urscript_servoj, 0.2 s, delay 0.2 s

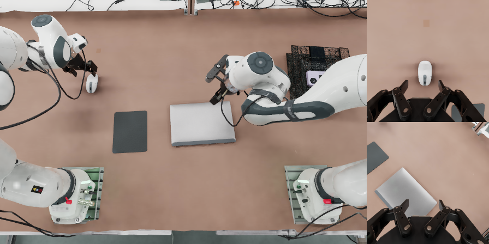R joints 19 5 29 -140 -14 160 11, 376 -113 165, 21 19 -96, 74 -67 3, 88. L joints -15 16 15 -133 -7 147 3, 521 522 86, -1 0 -100, -1 -100 0, 88. Camera -48 35 1022, 32 1 -95, -1 -100 -1
servoj([0.3289, 0.0870, 0.5036, -2.4389, -0.2392, 2.7929, 0.1867]) # right
rq_move(0) # right
servoj([-0.2687, 0.2803, 0.2598, -2.3180, -0.1267, 2.5684, 0.0590]) # left
rq_move(0) # left

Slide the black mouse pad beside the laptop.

servoj([0.4437, 0.2187, 0.4788, -2.3284, -0.4543, 2.8343, 0.3574]) # right
